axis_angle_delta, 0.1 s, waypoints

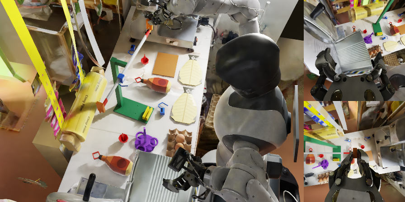R 513 -307 424, 69 -10 -71, -14 -99 1, 12. L 254 348 399, 78 -22 -58, -26 -97 2, 121. Camera 239 700 1335, 14 -53 -84, -97 -26 1

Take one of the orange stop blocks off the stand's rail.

right position: 0.0 -0.1 0.2; rotation: -0.87 0.23 -0.44 0.3; gripper: 0.0
